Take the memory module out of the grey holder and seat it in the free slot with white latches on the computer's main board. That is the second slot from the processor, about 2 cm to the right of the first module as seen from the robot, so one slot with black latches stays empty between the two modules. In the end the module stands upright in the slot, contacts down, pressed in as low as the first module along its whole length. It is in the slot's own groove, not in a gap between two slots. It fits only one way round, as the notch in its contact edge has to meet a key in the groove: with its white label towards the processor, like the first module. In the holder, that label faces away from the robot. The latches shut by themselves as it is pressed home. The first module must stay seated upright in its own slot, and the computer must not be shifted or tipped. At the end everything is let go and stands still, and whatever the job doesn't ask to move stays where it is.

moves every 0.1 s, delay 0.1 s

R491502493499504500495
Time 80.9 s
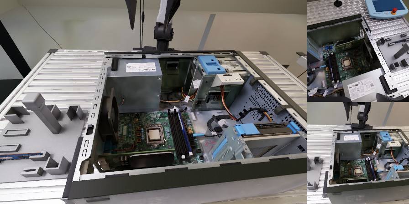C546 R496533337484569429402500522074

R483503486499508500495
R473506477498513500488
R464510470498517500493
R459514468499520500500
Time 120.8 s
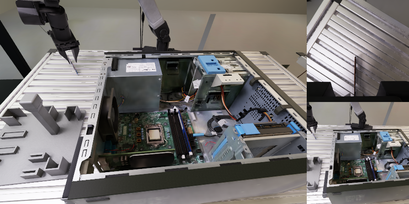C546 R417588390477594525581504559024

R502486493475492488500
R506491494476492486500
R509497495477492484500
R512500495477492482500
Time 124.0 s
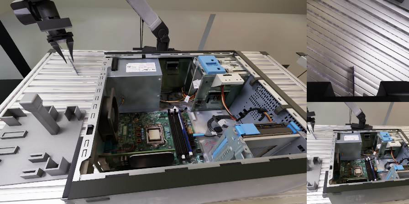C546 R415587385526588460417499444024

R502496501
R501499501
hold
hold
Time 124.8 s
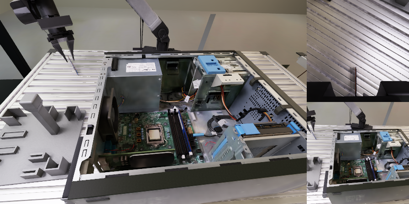C546 R416586385528588461418500443024

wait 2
R501507501
R502513501
R503517502
R503518502500499500500
R499516501
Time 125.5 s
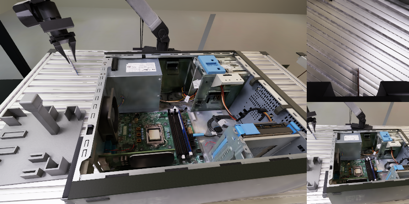C546 R418588385530587461418502443024

R497515500
R497515500
R498516501
R498516501
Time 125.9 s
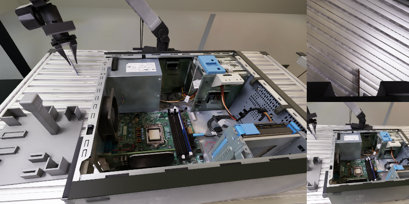C546 R418590385530587461419502442024

R499516501
R499513501
R498510501
R498508501
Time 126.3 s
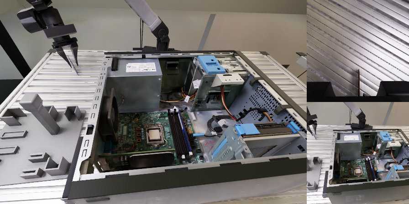C546 R418592385530587461419502442024

R498508501
R499508501
R499508501
R499506501
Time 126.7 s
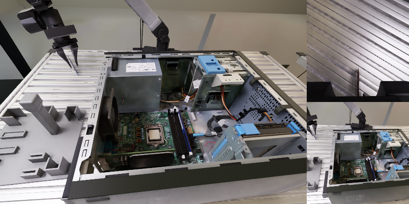C546 R417593385529587461419501442024

R499503501
R499502501
R500501501
hold
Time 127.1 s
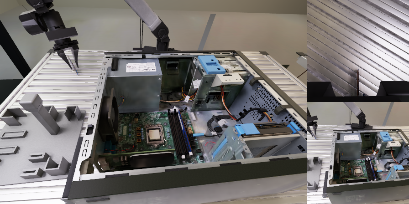C546 R417595385529587461419501442024

hold
hold
R500499501500500500477
R500499501500500500477
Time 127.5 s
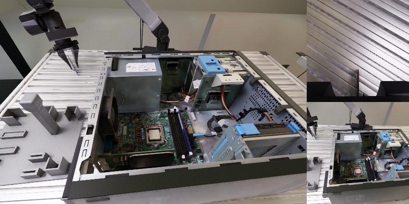C546 R417595385529587461419501442017

R500499500500500500490
hold
hold
hold
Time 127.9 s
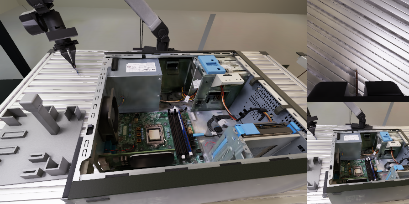C546 R417595385529587461419501442002

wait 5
R501487498
R503476496500501501499
R512458485499504501499
R521439474498507502499
R529424464497509503499
R527438470497507501499
R533445470497509498499
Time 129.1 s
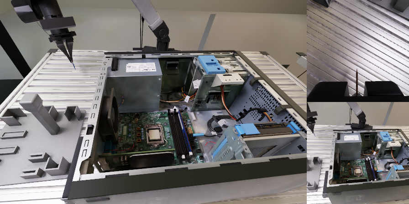C546 R420581379523589460417496445002

R538451472497511495499
R543444468497513495499
R548434463496513497499
R539448472496510497499
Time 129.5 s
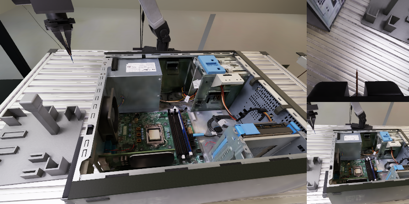C546 R428568370519588457413495451002

R539450473496511497499
R541451472497512497499
R546443468497514498499
R554436463496513499499
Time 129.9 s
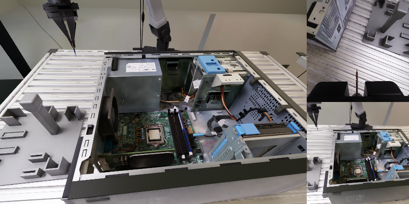C546 R438557361518587455409497458002

R557436466497513500499
R552448476499513499499
R547460484501513498499
R543469489502513498499
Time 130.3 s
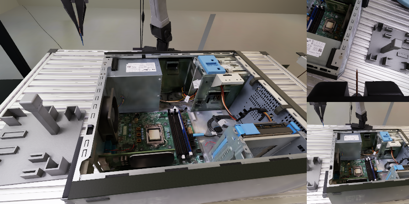C546 R454542347513586450407494464002

R531475495501511499499
R533475495500510500499
R535473493500509500499
R540472489499509501499
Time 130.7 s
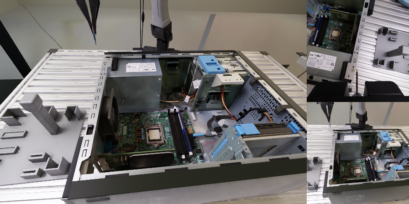C546 R464539342512587453404497471002

R534474491498507501499
R534478493498508501499
R534479492498509501499
R539480489498509501499
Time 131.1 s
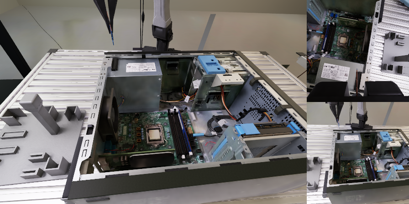C546 R476536338512588454404499474002

R533481489497507501499
R532482488496507501499
R531482486495508502499
R535484482495509502499
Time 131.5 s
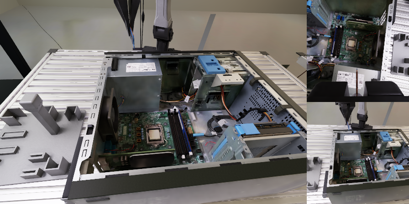C546 R487536334511590458403501477002

R529484484494507502499
R529486482494507501499
R529490480494508501499
R533493476495508501499
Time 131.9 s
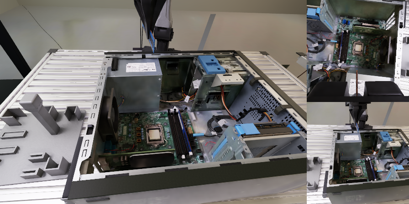C546 R498536330509590458402500480002

R528495478495506500499
R527501475496507499499
R526506474497507499499
R530510470497507499499
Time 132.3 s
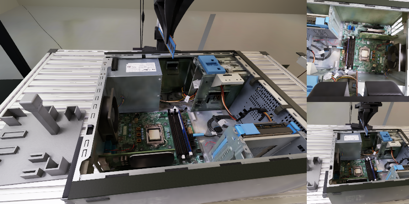C546 R508537325508590457402500482002

R526506474497505499499
R523509472496505499499
R517512469495506499499
R519518465495505499499
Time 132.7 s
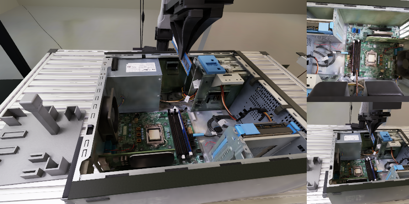C546 R516542319507591459401501485002

R515515470495504500499
R515519471495503499499
R511522471494503499499
R510530469495503499499
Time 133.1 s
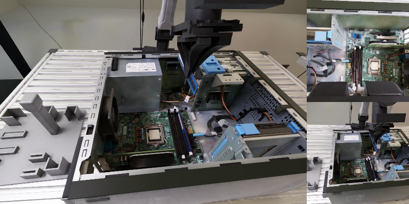C546 R519549312506590457401500487002

R509529476497502499499
R507533477497502499499
R504534478496501499499
R502536475495501500499
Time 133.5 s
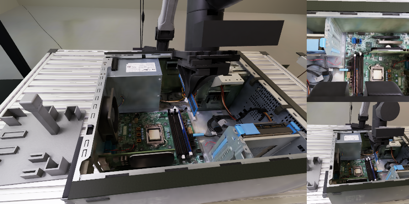C546 R520560305506589455401501488002

R501537477496501500499
R500533481496501500499
R500527485496500500499
R500517488496500500499
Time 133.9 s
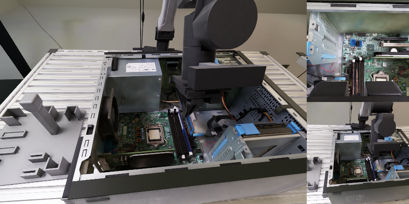C546 R520570302506589455401501488002

R501514489496500500499
R501514492497500499499
R501515494
R501515496
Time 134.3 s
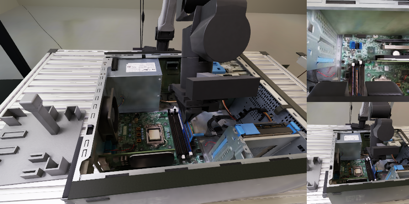C546 R520574300506588453401500488002

R501514496
R500511497
R500511497
R500512497
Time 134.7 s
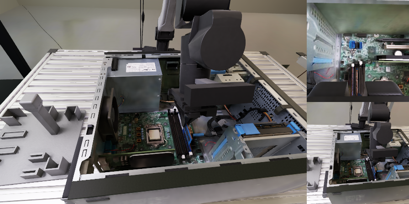C546 R520577300506588452401500488002

R500512498
R500510498
R500508499
R500506498
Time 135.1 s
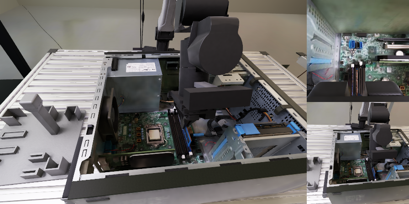C546 R520578299506588452401500488002

R500506499
R500506499
R500505499
R499504500
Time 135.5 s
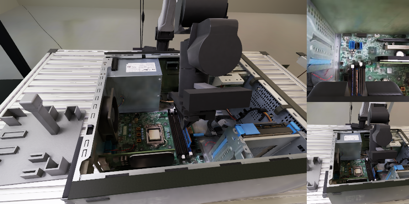C546 R520579299506588452401500488002

hold
hold
hold
R501499499
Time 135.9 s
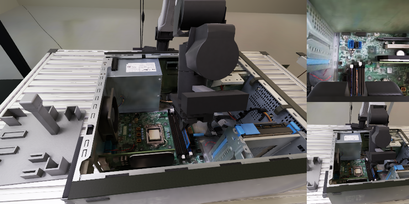C546 R520580299506588452401501489002

R501499500
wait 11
R498501499
R496504499500501501499
R494506499
R494506499
R495509500
R497511500
R498512500
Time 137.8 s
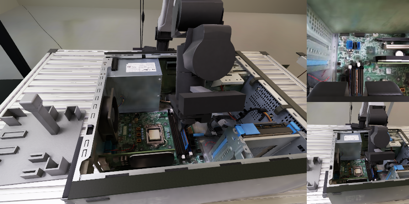C546 R519581299506587452401501489002

R498510500
R498508500
R498506500
R498506500
